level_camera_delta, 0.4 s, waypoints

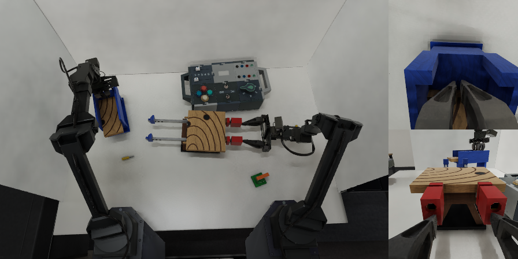R 198 922 379, -100 1 4, 4 -1 100, 66. L -381 907 541, -2 100 8, 96 0 28, 4. Camera 1017, -1 92 39, 100 1 0

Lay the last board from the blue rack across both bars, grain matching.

R500500500499500501501 L504498496500501500499
